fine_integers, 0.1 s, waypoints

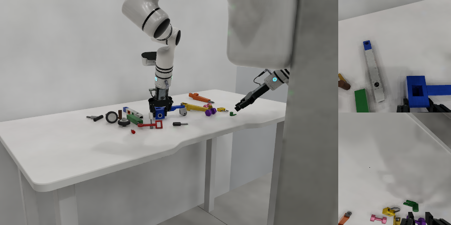R 225 -197 40, 65 35 -67, -55 83 -10, 26. L 393 66 26, 40 -24 -88, -45 -89 4, 36. Camera -465 763 318, 73 -63 -26, -65 -76 0
22518,-19703,4050,-7110,21978,1853,2601,39281,6613,2613,28380,-6552,6933,3641

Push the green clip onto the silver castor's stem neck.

23085,-20119,4435,-9009,21729,2813,2626,39262,6558,2610,28391,-6549,6927,0
